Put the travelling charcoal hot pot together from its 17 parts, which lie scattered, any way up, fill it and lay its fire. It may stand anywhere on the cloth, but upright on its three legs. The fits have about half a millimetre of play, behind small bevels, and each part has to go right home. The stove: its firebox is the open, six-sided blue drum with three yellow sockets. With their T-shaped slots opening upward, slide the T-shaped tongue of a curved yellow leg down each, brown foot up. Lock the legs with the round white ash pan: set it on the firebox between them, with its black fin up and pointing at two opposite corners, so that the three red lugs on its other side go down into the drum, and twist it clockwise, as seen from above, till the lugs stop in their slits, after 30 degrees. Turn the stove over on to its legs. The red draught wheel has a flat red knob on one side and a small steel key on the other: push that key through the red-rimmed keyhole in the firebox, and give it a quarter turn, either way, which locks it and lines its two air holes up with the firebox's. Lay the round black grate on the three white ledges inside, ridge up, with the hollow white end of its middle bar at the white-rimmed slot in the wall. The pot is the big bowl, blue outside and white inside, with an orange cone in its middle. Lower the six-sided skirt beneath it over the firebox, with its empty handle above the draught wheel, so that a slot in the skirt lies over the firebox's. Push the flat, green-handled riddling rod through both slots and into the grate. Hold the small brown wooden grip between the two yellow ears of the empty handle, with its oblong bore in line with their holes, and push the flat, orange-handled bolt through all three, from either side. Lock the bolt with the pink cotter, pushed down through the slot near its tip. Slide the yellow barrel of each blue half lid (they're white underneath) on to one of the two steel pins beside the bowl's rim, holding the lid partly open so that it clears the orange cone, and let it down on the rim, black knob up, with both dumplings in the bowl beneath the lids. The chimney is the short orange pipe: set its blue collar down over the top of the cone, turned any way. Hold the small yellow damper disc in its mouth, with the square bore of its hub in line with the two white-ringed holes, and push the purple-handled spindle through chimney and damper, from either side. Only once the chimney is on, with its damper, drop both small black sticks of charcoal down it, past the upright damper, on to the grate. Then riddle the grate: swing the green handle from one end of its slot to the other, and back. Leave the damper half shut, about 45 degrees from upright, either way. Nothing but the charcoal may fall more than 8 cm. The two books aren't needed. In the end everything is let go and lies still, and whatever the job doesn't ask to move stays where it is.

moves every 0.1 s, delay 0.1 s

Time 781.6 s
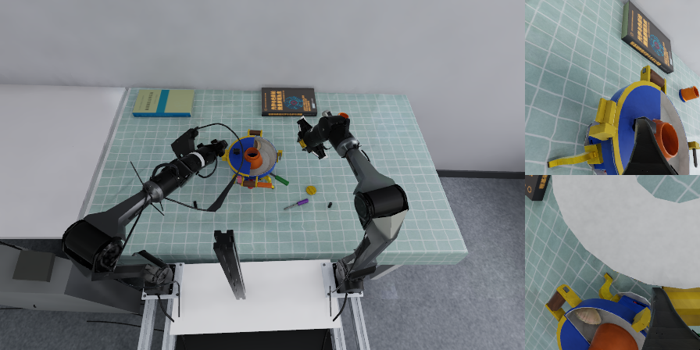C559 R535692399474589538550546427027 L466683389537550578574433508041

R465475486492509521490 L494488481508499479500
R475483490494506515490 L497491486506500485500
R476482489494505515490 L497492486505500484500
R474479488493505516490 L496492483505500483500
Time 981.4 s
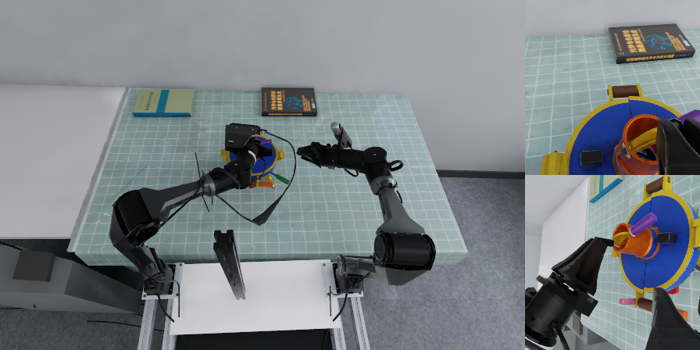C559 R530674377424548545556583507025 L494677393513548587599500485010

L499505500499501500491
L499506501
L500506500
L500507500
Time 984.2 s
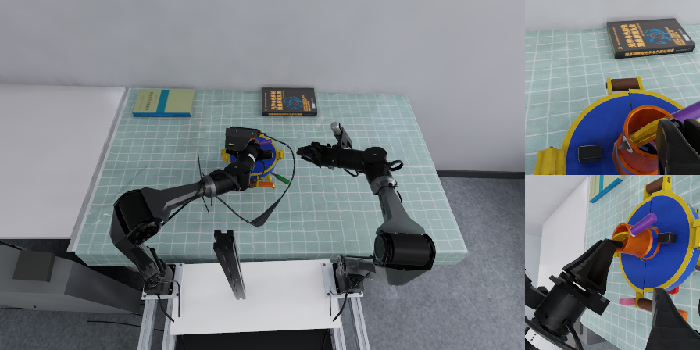C559 R530674377424548545556583507025 L494681393514549586599499484010

L499503500
L500504501
L500503501
L500503500
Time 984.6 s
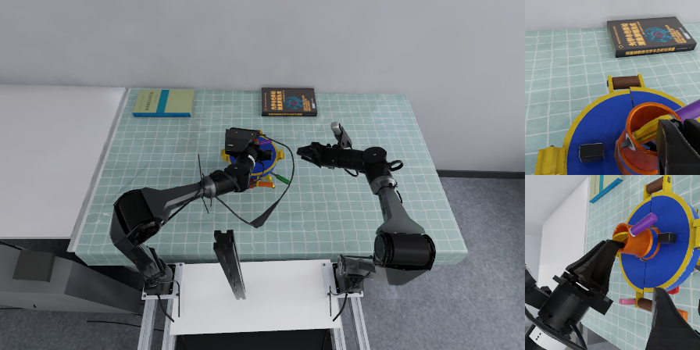C559 R530674377424548545556583507025 L493682393515549586599500483010

L500502500
hold
hold
hold
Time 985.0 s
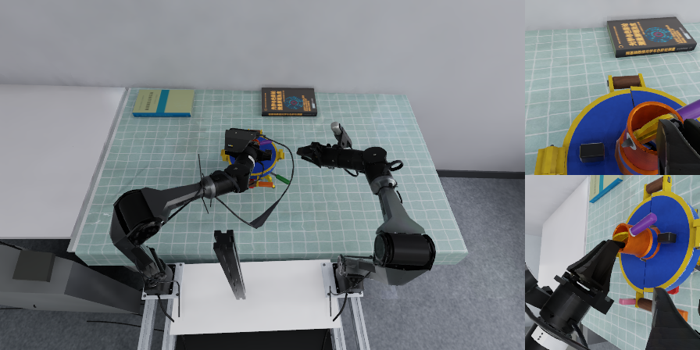C559 R530674377424548545556583507025 L493683393515548586599499484010

hold
hold
L500501501500500500514
L500501500500500500508
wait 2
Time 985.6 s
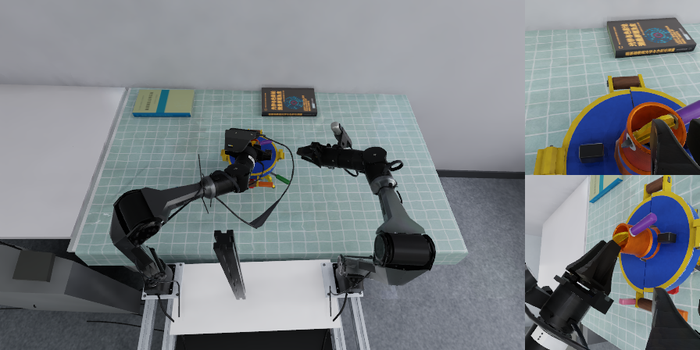C559 R530674377424548545556583507025 L493683393515548586599499484018

hold
hold
hold
hold
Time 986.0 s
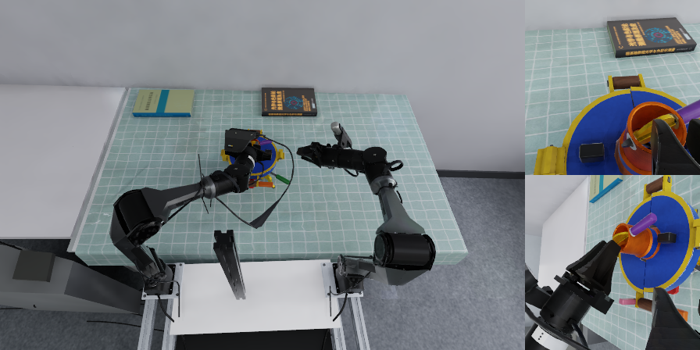C559 R530674377424548545556583507025 L493683393515548586599499484018

L500499497
L499497494
L498495491
L499492488
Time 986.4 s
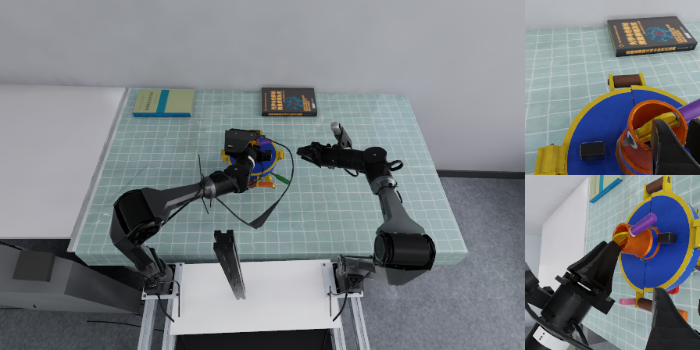C559 R530674377424548545556583507025 L493683392515549586599500483018

L498490488
L497490489
L496492490
L496493490
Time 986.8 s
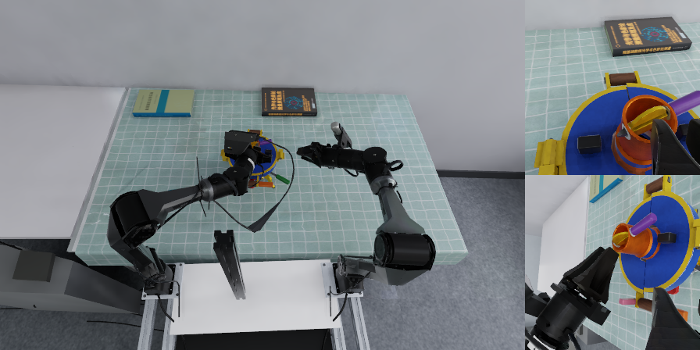C559 R530674377424548545556583507025 L494682390516548586598499482018

L496493489
L496493491
L496494493
L496496495
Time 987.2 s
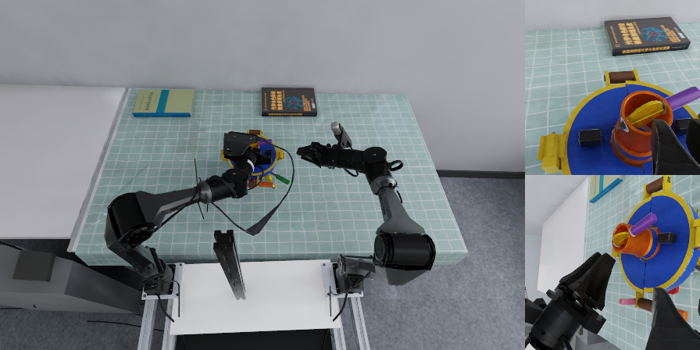C559 R530674377424548545556583507025 L493680388516548586598499483018

L497497496
L497496497
L497496497
L497496497
L497496497
L497496497
L497496497
L498497497
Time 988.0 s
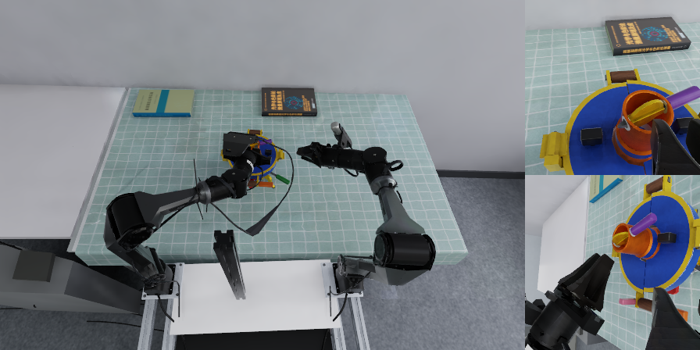C559 R530674377424548545556583507025 L493680387516548586599499483018

L499498498
hold
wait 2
R504501497500501498508
R507503495501501496508
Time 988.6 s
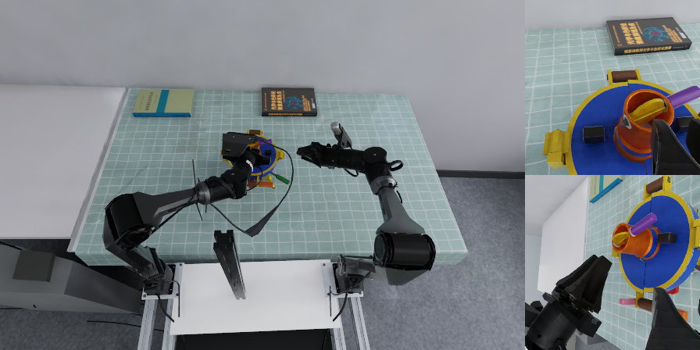C559 R530674377424548545556583507027 L492680387515548586599499483018

R514507488501502490500
R520512480501502485500
R528516476502503481500
R533518474502504478500
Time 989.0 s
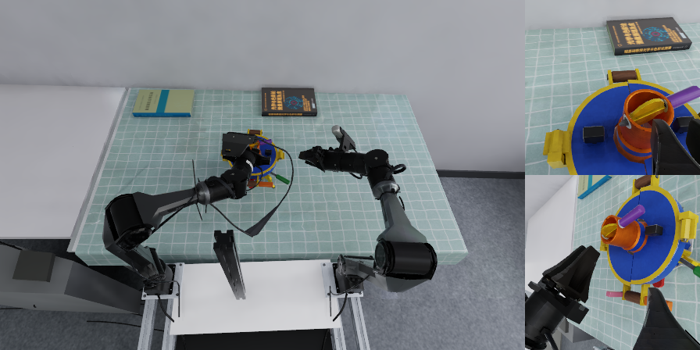C559 R534676372430555545564576508033 L492680387515548586599499483018

R536520476502505477500
R537521478502506476500
R533525485504505477500
R530528492506504477500
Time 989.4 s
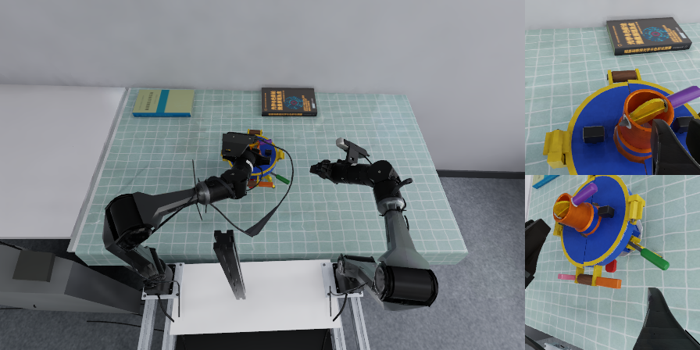C559 R543682364446569548581558508033 L492680387515548586599499483018

R525530501509501478500
R521530506511499478500
R518529508512496478500
R516526509513495478500
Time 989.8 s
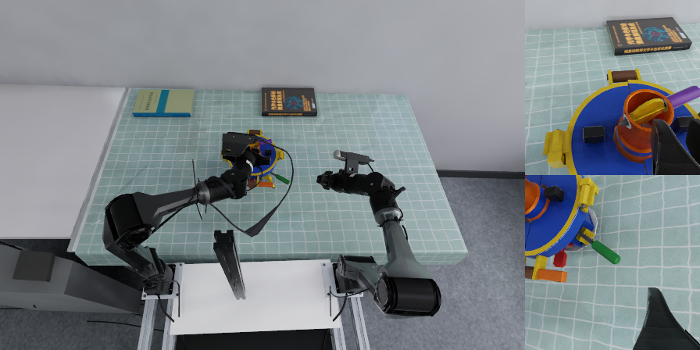C559 R550692363463576553592537511033 L492680387515548586599499483018

R515523509514494479500
R513520508514493479500
R511517507515492480500
R509515507515491480500
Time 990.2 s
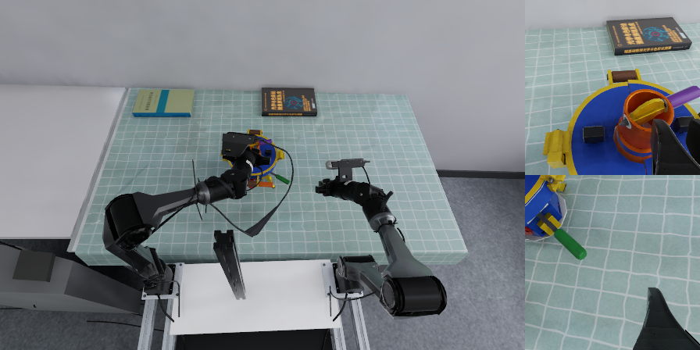C559 R554701364475576560597514522033 L492680387515548586599499483018

R507513506515490481500
R505510505515489481500
R503509504515488482500
R501507504515488483500
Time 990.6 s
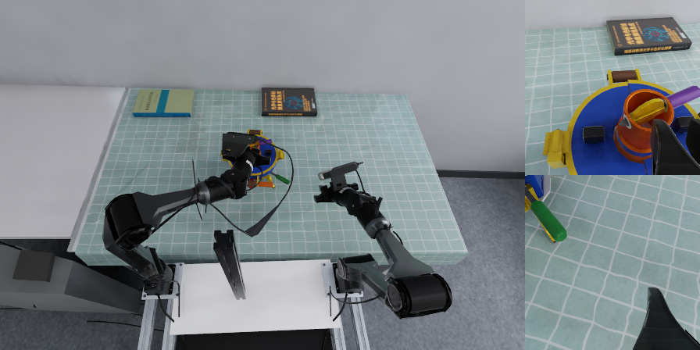C559 R555706365483572567594491534033 L492680387515548586599499483018

R499505503515487483500
R497504502515487484500
R494503500515486484500
R492503499515485485500
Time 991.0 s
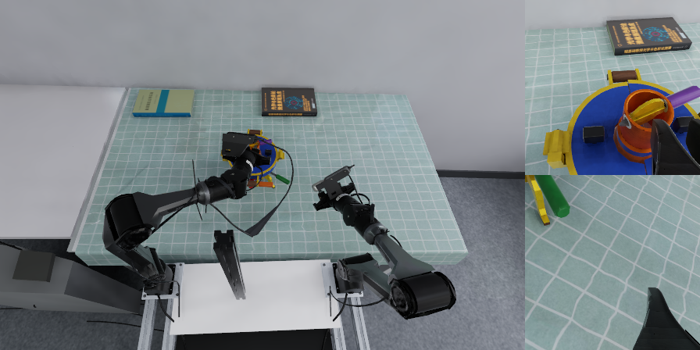C559 R555709365484565574585470544033 L492680387515548586599499483018

R489501498516485486500
R488500498516485487500
R484499503516484488500
R481498508516484489500
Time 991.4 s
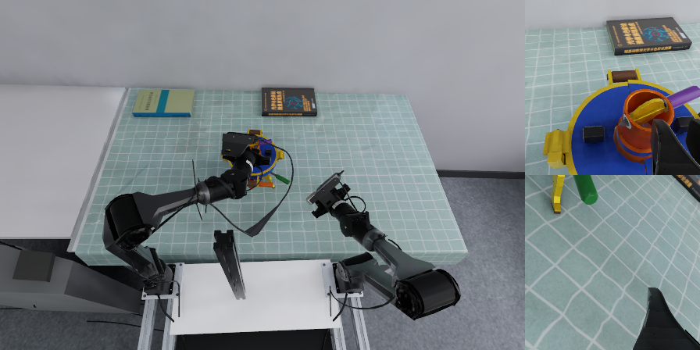C559 R551710364480556580570451552033 L492680387515548586599499483018

R473498513516483491500
R467498516516482493500
R463500514515481496500
R464500510513482498500
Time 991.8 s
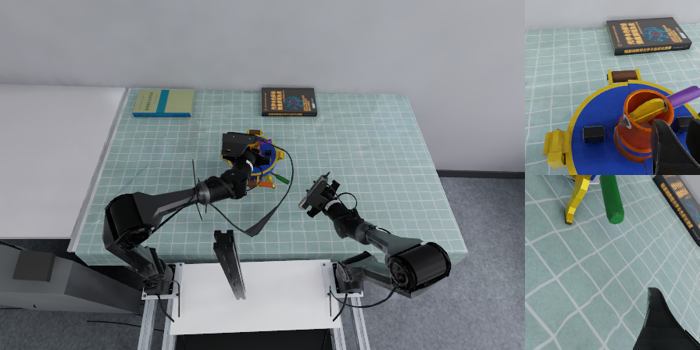C559 R543712368471548583554437555033 L492680387515548586599499483018

R468498507511485500500
R472497504509487502500
R476496502507489503500
R479496501506490503500
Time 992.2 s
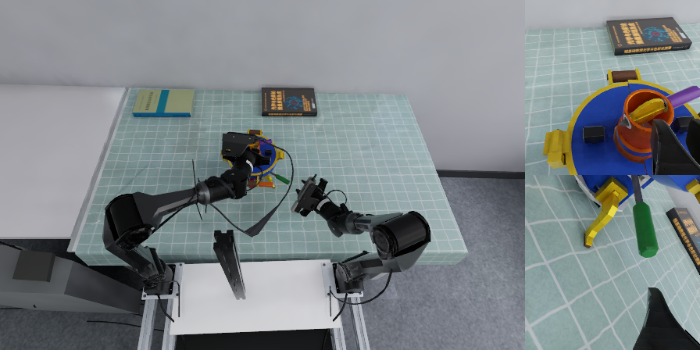C559 R534714370459542581543431558033 L492680387515548586599499483018

R482496500505492503500
R485496500504494503500
R488495500504495503500
R488495499504495503500
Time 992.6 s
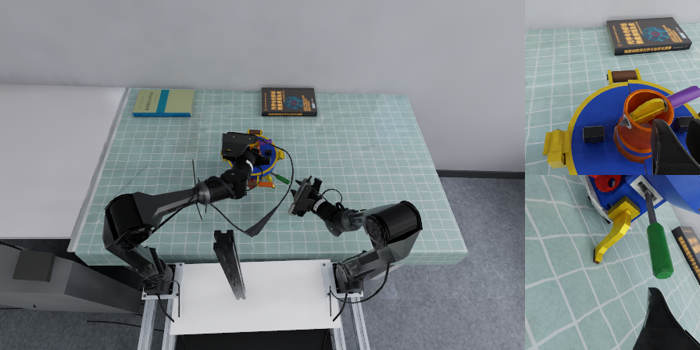C559 R530715371453539579540429559033 L492680387515548586599499483018

R487496499504494503500
R487496499504494503500
R490495499503496503500
R493494499503497503500
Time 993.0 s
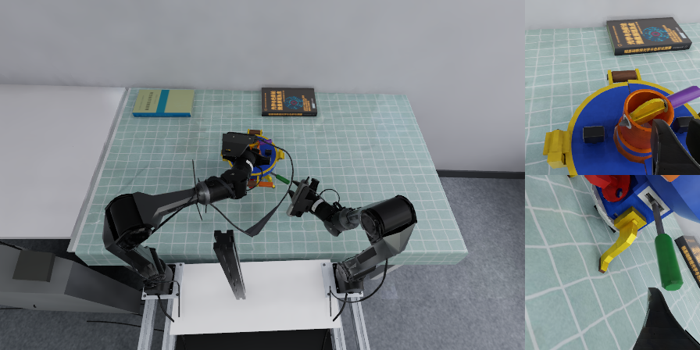C559 R527715370449537578538429559033 L492680387515548586599499483018

R495494500502498502500
R496495500502498502500
R496495500502498502500
R496496500
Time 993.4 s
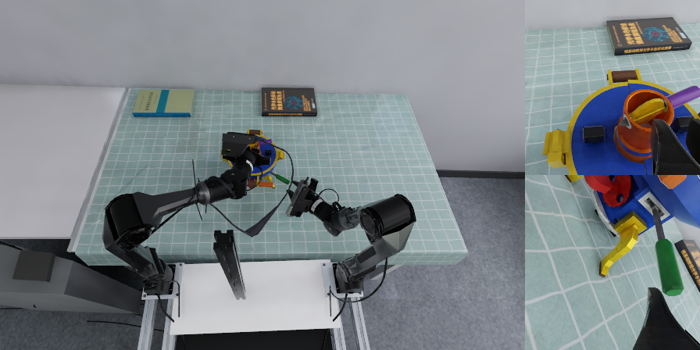C559 R526715370448536577537428559033 L492680387515548586599499483018

R497496500
R497495500
R497494500502499502500
R497495500
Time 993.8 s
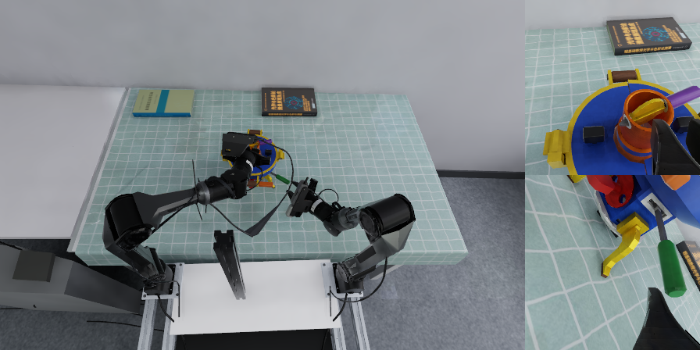C559 R526715370448537577537428559033 L492680387515548586599499483018

R497495500
R498495501
R498495500
R497495500
R496495503
R494496505
R490498511
R488500515
R486501518502500502500
R487501517502500503500
